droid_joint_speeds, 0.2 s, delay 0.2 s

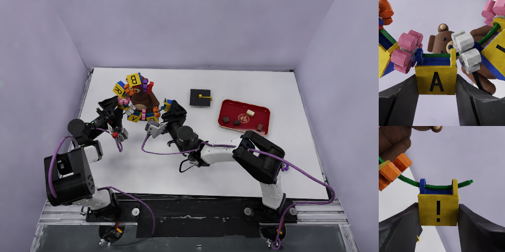R joints 59 112 59 57 30 -69, 363 81 204, 87 48 6, 14 -37 92, 43. L joints 19 84 26 70 66 67, 370 281 223, 67 -73 7, -11 -20 -97, 43. Camera -172 12 949, 52 0 -86, -1 -100 0

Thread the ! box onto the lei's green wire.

[0.00, 0.00, -0.01, 0.01, 0.00, 0.00, 0.55, -0.01, -0.01, 0.00, -0.02, 0.03, 0.01, 1.00]
